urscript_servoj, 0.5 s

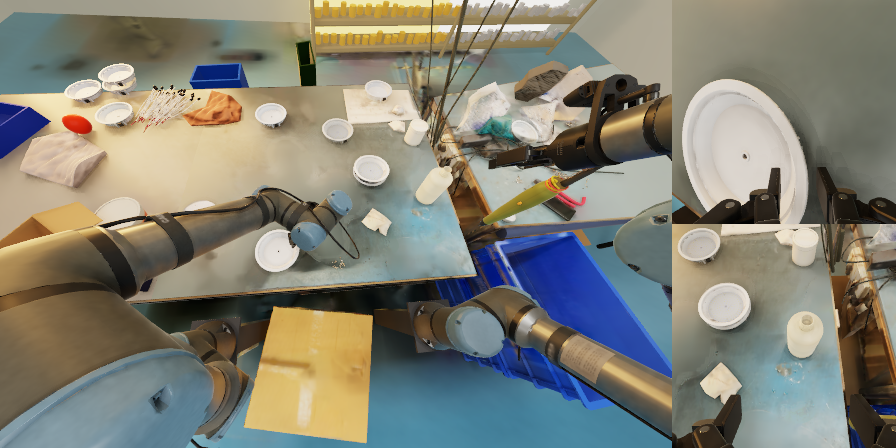R joints -73 -54 -111 -79 82 16, 370 -452 420, 48 -2 -88, -2 -100 1, 87. L joints -125 -110 -112 -72 110 -50, 324 102 36, -8 49 -87, 15 -85 -50, 32. Camera 89 7 757, 40 -8 -91, -8 -100 5
servoj([-1.2777, -0.9399, -1.9327, -1.3823, 1.4371, 0.2718]) # right
rq_move(0) # right
servoj([-2.1897, -1.9114, -1.9552, -1.2625, 1.9174, -0.8754]) # left
rq_move(161) # left

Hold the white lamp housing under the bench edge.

servoj([-2.1875, -1.9180, -1.9654, -1.2498, 1.9234, -0.8764]) # left
rq_move(254) # left
